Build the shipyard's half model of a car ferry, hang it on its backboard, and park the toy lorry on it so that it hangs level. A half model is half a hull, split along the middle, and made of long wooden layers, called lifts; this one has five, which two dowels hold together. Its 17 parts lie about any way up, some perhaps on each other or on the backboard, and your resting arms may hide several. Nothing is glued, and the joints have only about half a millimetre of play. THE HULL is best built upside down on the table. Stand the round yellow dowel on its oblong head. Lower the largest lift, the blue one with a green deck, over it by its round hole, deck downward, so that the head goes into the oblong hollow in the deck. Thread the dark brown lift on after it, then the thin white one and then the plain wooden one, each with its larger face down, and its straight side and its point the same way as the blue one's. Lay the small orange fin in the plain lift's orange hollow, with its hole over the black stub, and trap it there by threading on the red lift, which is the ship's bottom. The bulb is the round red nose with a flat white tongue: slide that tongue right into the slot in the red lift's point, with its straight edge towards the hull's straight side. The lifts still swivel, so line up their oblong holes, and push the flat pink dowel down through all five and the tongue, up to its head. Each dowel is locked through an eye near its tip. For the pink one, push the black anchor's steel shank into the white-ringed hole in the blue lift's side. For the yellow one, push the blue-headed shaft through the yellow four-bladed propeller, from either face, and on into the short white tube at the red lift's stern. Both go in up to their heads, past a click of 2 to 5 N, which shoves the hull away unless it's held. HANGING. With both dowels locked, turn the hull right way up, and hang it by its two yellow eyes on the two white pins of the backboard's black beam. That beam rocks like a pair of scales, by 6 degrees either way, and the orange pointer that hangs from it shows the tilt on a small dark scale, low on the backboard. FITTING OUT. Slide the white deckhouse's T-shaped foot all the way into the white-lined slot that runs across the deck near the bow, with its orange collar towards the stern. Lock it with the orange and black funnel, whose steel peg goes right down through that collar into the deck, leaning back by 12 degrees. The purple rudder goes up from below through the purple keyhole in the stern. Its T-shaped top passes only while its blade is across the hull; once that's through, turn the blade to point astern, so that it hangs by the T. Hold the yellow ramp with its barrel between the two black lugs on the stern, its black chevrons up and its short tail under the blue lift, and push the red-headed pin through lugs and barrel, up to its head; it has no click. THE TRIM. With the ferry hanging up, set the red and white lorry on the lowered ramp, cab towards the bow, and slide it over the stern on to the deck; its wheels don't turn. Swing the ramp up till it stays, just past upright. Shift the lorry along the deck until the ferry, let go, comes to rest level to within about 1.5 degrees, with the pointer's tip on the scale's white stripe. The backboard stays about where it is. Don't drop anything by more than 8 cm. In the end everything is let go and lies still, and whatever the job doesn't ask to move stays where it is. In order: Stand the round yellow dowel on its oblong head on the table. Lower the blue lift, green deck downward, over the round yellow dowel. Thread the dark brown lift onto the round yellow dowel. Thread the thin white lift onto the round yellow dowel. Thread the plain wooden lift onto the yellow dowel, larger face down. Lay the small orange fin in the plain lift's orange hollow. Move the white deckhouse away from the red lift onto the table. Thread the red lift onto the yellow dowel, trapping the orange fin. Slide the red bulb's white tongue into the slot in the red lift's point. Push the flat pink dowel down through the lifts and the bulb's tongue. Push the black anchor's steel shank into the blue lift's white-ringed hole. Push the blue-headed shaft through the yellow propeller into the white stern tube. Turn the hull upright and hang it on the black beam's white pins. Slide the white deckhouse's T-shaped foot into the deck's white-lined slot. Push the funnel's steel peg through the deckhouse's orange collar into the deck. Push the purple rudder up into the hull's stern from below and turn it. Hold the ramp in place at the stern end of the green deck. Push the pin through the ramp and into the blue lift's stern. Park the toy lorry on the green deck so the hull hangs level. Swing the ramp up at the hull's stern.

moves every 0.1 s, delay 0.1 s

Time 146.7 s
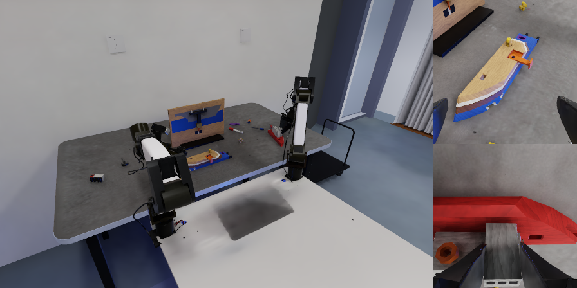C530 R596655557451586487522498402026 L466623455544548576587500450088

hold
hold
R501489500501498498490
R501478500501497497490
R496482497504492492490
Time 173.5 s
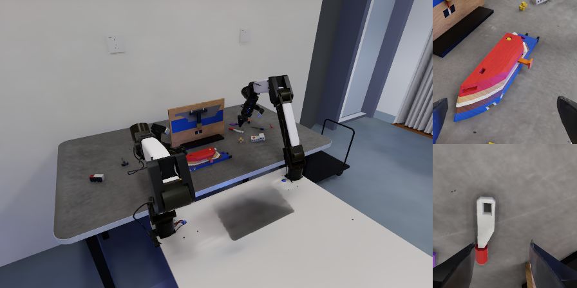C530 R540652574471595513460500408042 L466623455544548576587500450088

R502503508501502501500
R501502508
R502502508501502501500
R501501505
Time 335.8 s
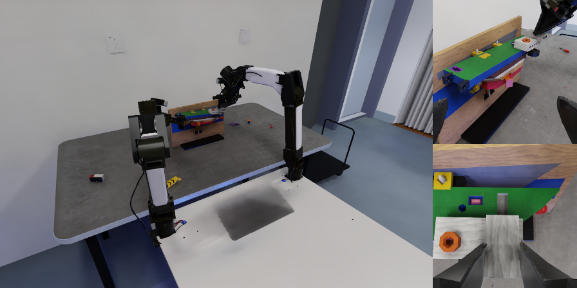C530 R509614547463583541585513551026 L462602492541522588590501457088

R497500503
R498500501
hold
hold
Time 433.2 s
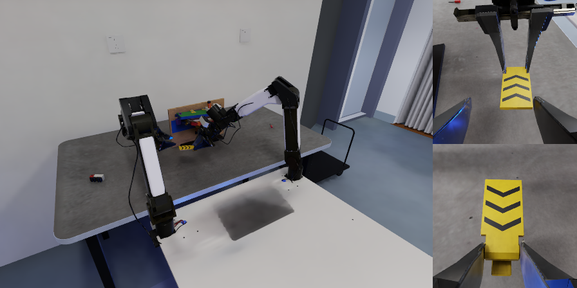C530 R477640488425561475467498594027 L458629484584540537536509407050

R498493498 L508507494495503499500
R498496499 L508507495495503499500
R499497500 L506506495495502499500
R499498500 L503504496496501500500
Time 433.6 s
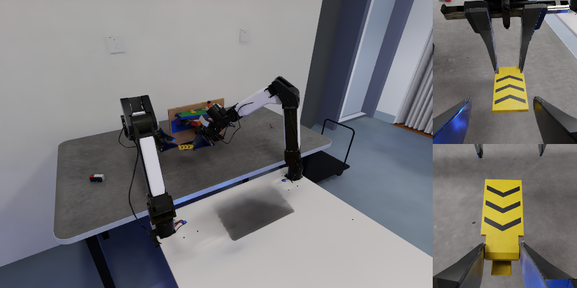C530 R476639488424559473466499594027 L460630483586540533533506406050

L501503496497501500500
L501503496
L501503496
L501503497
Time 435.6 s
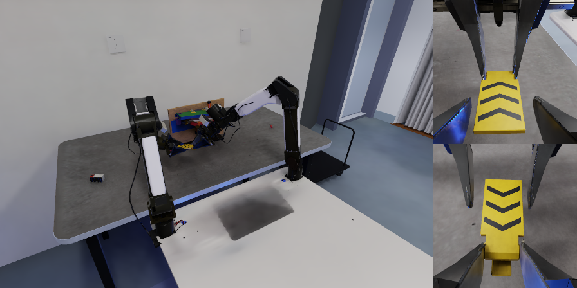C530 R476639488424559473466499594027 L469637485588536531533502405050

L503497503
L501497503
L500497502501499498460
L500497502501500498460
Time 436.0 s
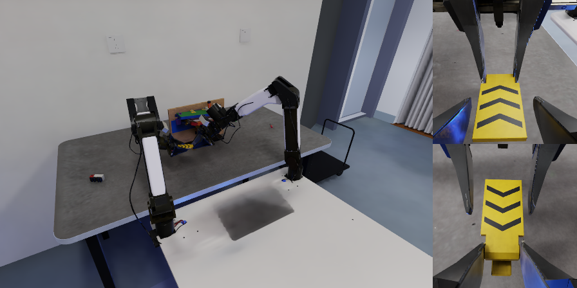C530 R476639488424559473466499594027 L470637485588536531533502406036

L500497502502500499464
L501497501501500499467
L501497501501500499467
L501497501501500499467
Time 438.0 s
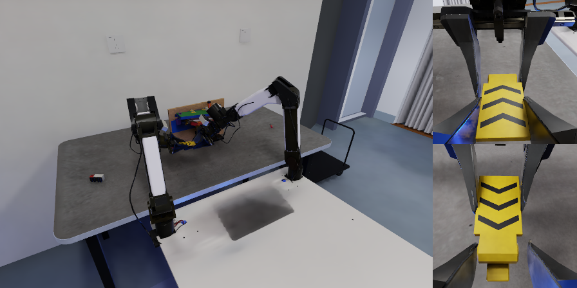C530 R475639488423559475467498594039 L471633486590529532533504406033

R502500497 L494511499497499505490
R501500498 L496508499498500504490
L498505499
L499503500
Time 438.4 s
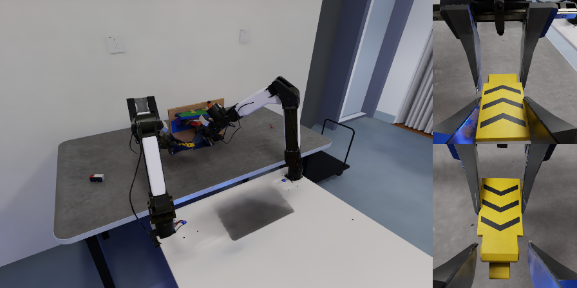C530 R476639488423559474466499594039 L471636485589533532533502406033

hold
hold
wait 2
R509493503
R518486506
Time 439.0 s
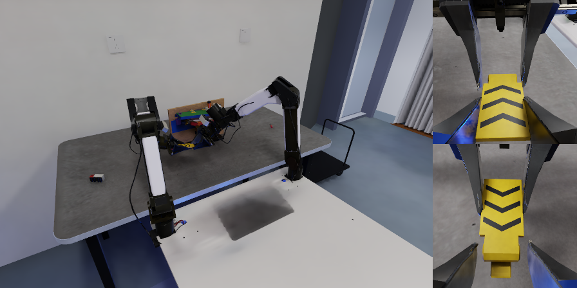C530 R477638488424559473466499594039 L470636485589534531533503405033

R525484514500503499495
R527487520500505498495
R525495526499509496500
R522500529499511496500
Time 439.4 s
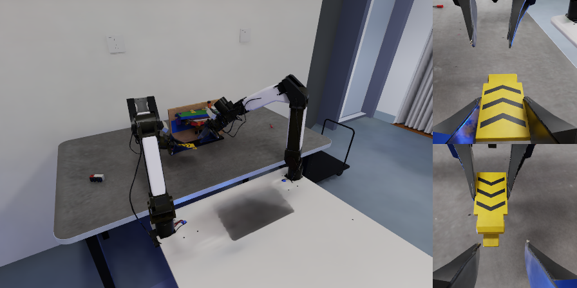C530 R486632496422559479473499596034 L470636486589534531533503405033

R521503532499513496500
R513502522499509497500
R513503522499510497500
R516504528499513496500
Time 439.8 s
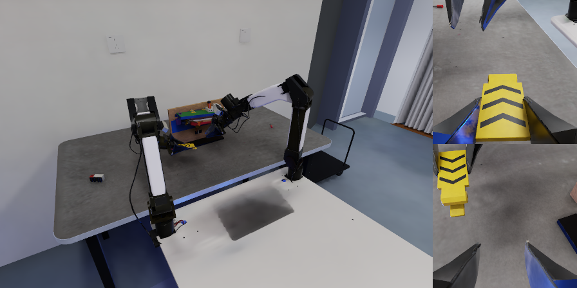C530 R492633505423562487484501599034 L470636486589534531533503405033

R519504533499515496500
R521505532499516496500
R522505532499516496500
R521505530499515497500
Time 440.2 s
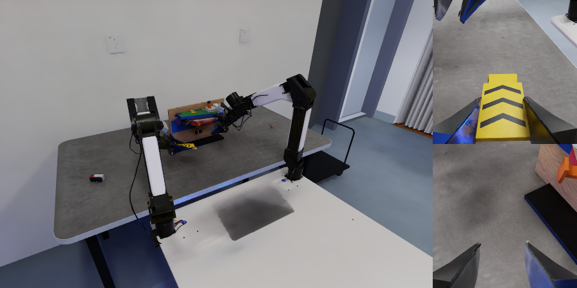C530 R499634518424565501503502600034 L470636486589534531533503405033

R523505530498515497500
R524505530498516497500
R523504528499515497500
R525505527499516496500
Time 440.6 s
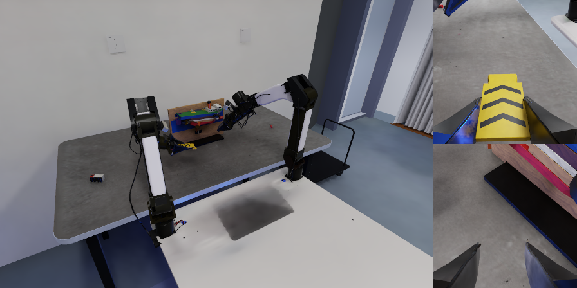C530 R508636529428568514522504597034 L470636486589534531533503405033

R526505528499516497500
R525505527498516497500
R526505528498516497500
R527506528499516497500
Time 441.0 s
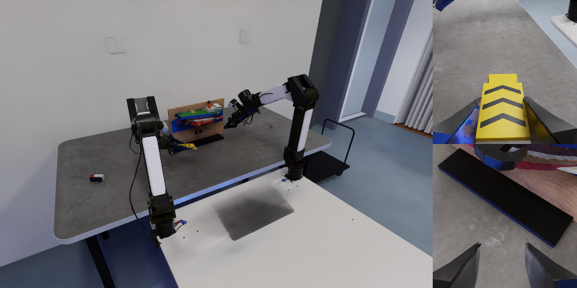C530 R517637539434571525540504592034 L470636486589534531533503405033

R526506527499515497500
R526506527499515498500
R527506528499516498500
R527506529499516498500
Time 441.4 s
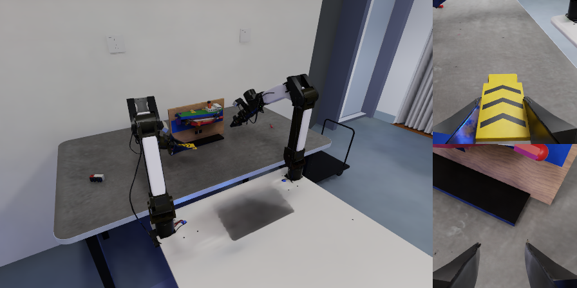C530 R528640549442573536557505582034 L470636486589534531533503405033

R527506529499516498500
R528506528500516498500
R528506528500516498500
R528506528500515498500
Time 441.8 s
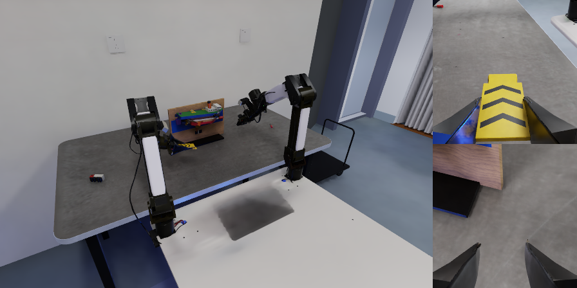C530 R538642559452575544571504570034 L470636486589534531533503405033

R530507528500515498500
R531507528500516499500
R520504518500511499500
R520504517501511499500
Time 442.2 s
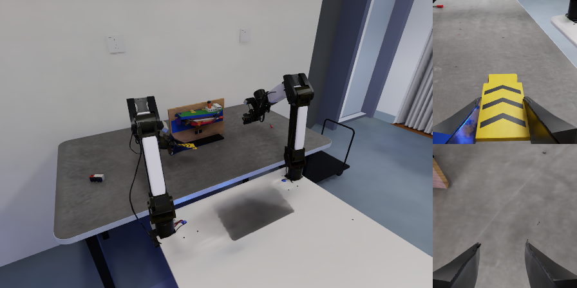C530 R549645568461577551582504557034 L470636486589534531533503405033

R526505520500513499500
R534508524500516498500
R523505517500511499500
R522505515501510499500
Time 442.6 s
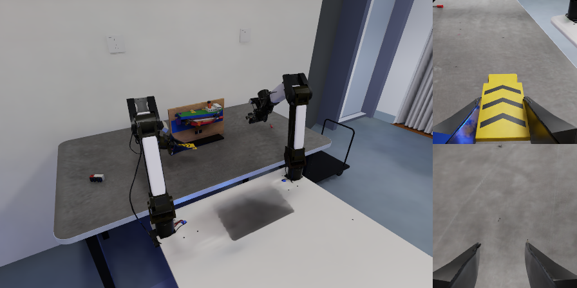C530 R558648574470578555590503544034 L470636486589534531533503405033

R528505517501512499500
R536507521500515498500
R525505515500511499500
R525505512501511499500
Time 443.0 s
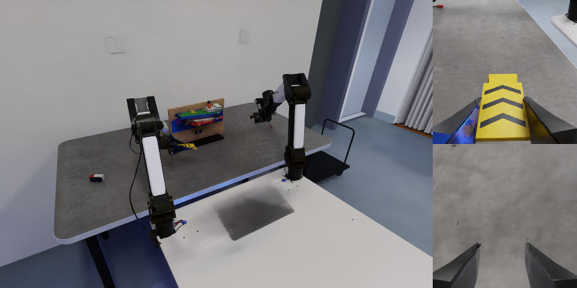C530 R568650580479578558595502532034 L470636486589534531533503405033

R530506514501513499500
R537508516500515498500
R527505512500512498500
R522504509501509499500
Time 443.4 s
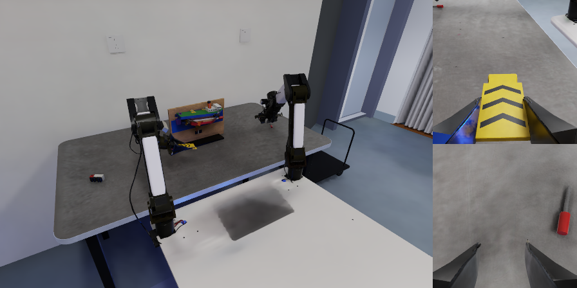C530 R579653584488579560598501518034 L470636486589534531533503405033

R521504508501509499500
R521505507501509499500
R517503506501507499500
R514502506501506499500
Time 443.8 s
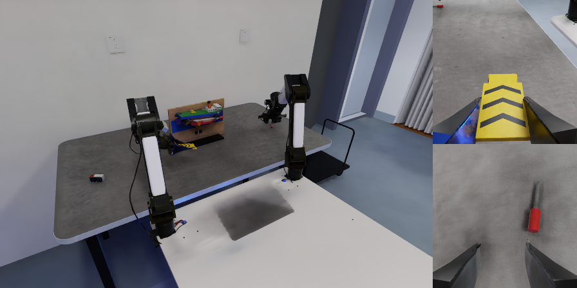C530 R585654586493579561600501510034 L470636486589534531533503405034

R512502505501505499500
R511502504500505499500
R511502504500505499500
R511502504500505499500
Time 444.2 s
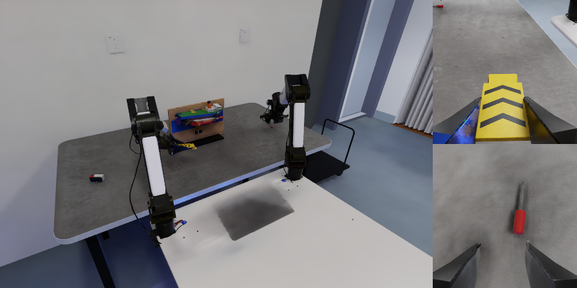C530 R588655587496579562600501506034 L470636486589534531533503405034

R510503503500505499500
R508502502500504499500
R506501501
R504501501
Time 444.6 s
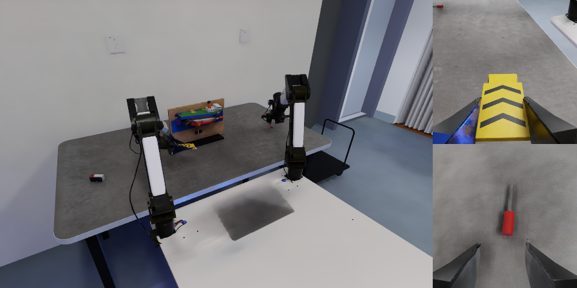C530 R590655588498579561600501503034 L470636486589534531533503405034

R503501501
R503501501
R503501501
R502500501
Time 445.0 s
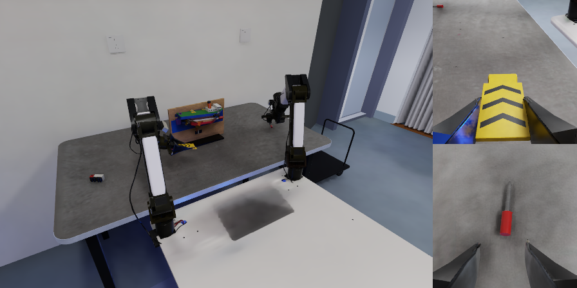C530 R591655588499579561600500502034 L470636486589534531533503405034

hold
hold
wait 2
R500507507501502500500
R500513511501504500500
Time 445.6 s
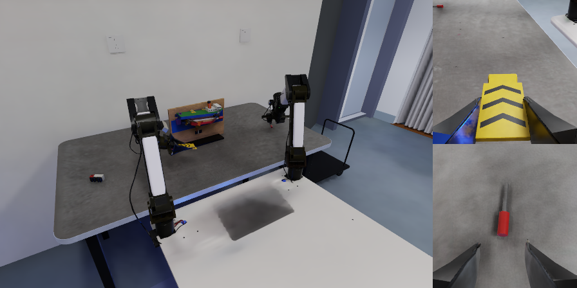C530 R591656589500578562600500500034 L470636486589534531533503405034

R501511509500504500500
R500508508500503500500
R500507508501503500500
R500508506
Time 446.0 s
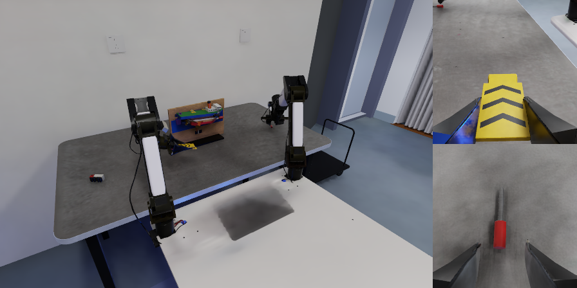C530 R592660592503578562600500496034 L470636486589534531533503405034

R500506505
R500504506
R500504504
R500505504
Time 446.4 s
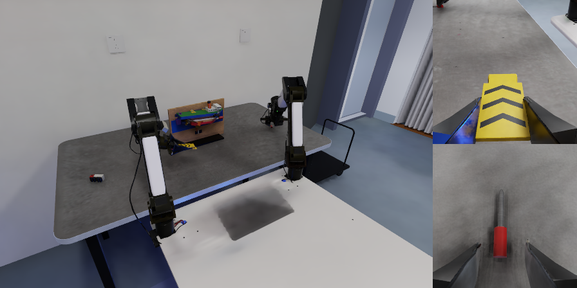C530 R592663594503578562600500495034 L470636486589534531533503405034

R500506504
R500505504
R500503502
hold
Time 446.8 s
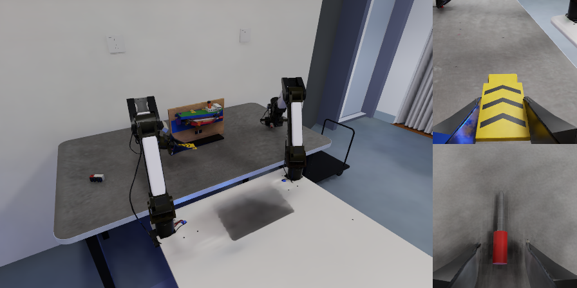C530 R592664595503578562600500495034 L470636486589534531533503405034

R500500500500500500466
R500500500500500500466
R500501500500500500481
R500501500500500500491
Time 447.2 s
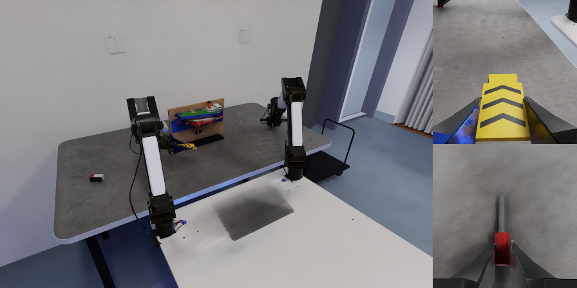C530 R592664596503578562600500495010 L470636486589534531533503405034

R500501499500500500491
R500501499500500500491
hold
hold
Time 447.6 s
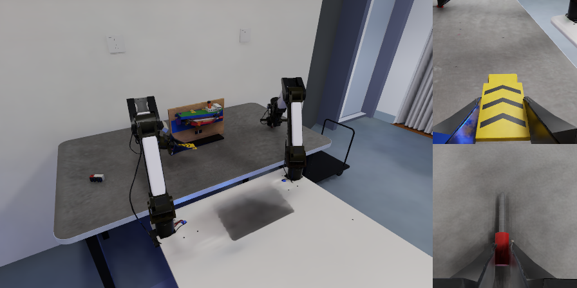C530 R592664596503578563600500495010 L470636486589534531533503405034

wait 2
R496488496 L483487509498495501490
R492475493 L466474518496491502490
R473466489502498503491 L456466520495489502490
R457464487504496505491 L458467516493490501490
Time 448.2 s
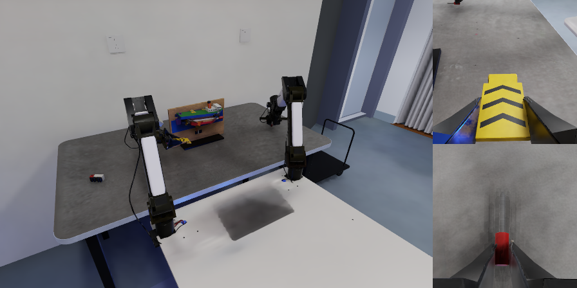C530 R588657593503578563600501495010 L459627492584537539541503409034

R455472485503496505491 L468472515493492501490
R464479486502497504491 L476477516495494501490
R470482487502498504491 L480481518496495501490
R480486491502499503491 L487488512497497501490
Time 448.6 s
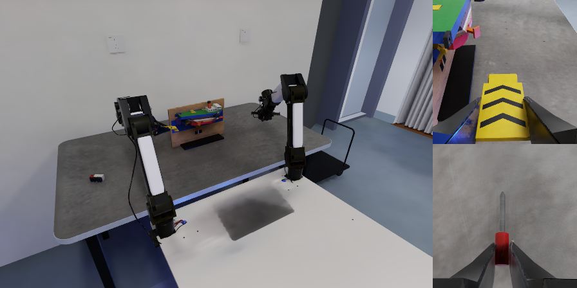C530 R572649588494576565600506501010 L448617499580540545549500413034

R479485490502498503491 L491489517498498502490
R476483486502498504491 L492488525500499503490
R470480484503497504491 L493486530501499504490
R478485489503498503491 L496491520
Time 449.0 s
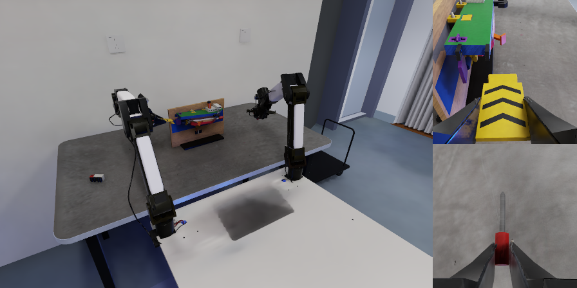C530 R562643583489574567599511505010 L444612508577543547551503414034

R481486487502499503491 L501500514
R478484484502499504491 L504506514499499501490
R472480481503497505491 L506507517
R481486486502498504491 L504504513502499502490
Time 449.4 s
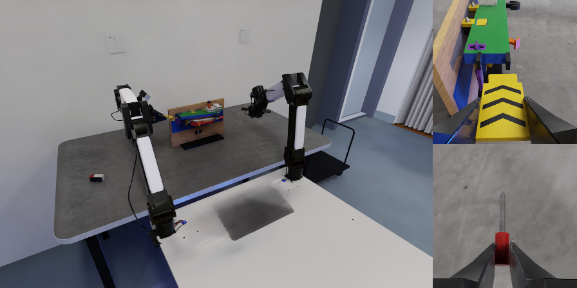C530 R553638576483571568598515508010 L445612513576545547551503414034

R483487485501498504491 L501503507
R480485480501498505491 L499501503
R474481476502497506491
R482485484502498504491
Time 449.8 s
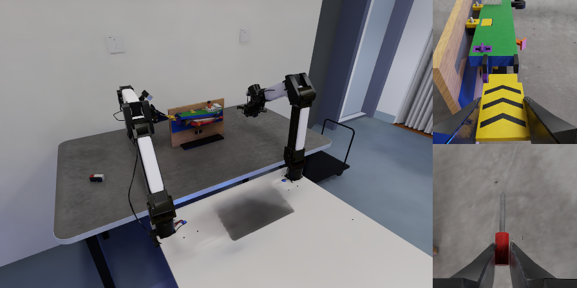C530 R545633569476569568597521512010 L445613515576545548552504414034

R485487483502498504491
R483486477501498505491
R477482473502497506491
R484486482501498504491
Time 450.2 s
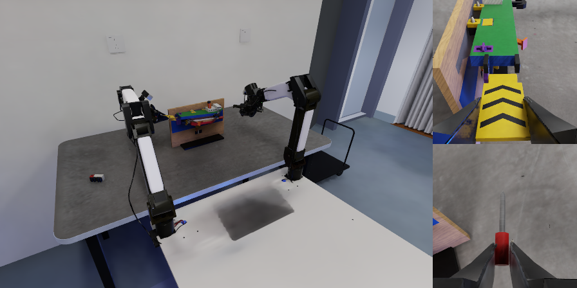C530 R537629561470567568595527516010 L445613515575545548552504415034

R487487481501498505490
R485486476501497506490
R479482471501496507490
R486487480501498505490
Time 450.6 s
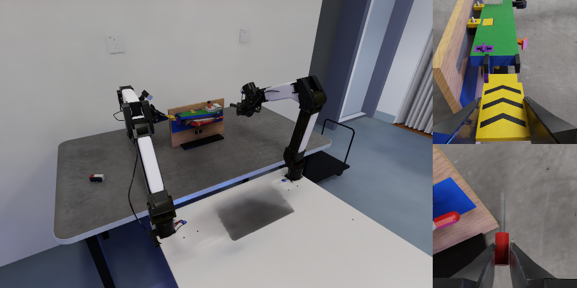C530 R531624552462564567592533521010 L445613515575545548552504415034

R486489480500498505490
R482488477500497507490
R477485472500495509491
R485488481501497506490
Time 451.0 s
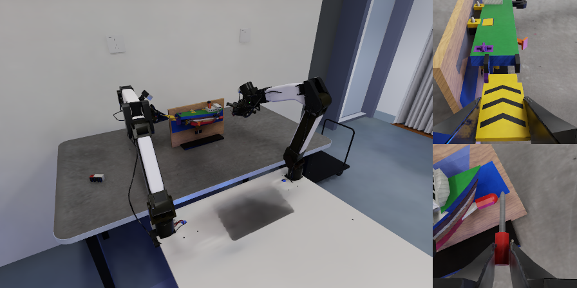C530 R524621542454562564588540525010 L445613515575545548552504415034

R483488483501497507490
R477488481500497508490
R471485477500495510490
R480487485500497507490
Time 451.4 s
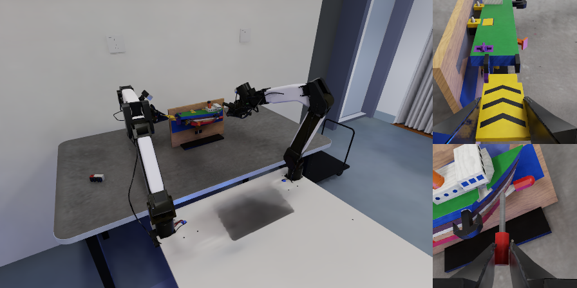C530 R515619534445558560583548529010 L445613515575545548552504415034

R479487488500498507490
R473488485499497508490
R467488482499495509490
R477489488500497507490
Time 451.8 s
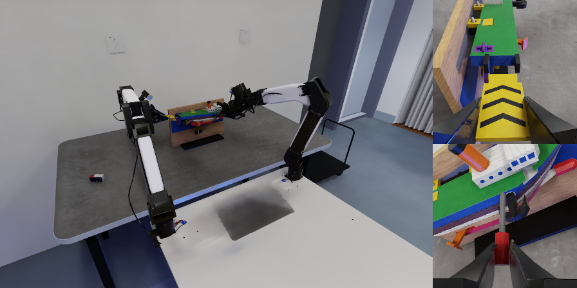C530 R505617527438555556577555532010 L445613515575545548552504415034

R476490490500498507490
R470491488499497508490
R465491484498496509490
R476491490499497507490
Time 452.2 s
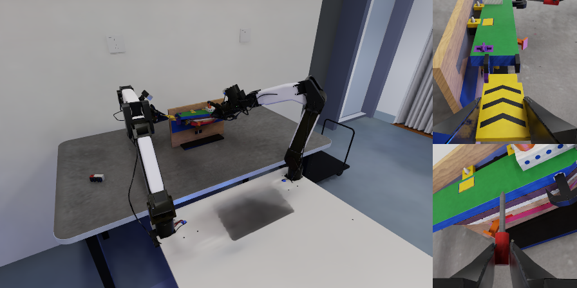C530 R495616522431552551571562534011 L445613515575545548552504415034

R476491489499497506490
R471493485498496507490
R466494480498495508490
R476493487499497506490
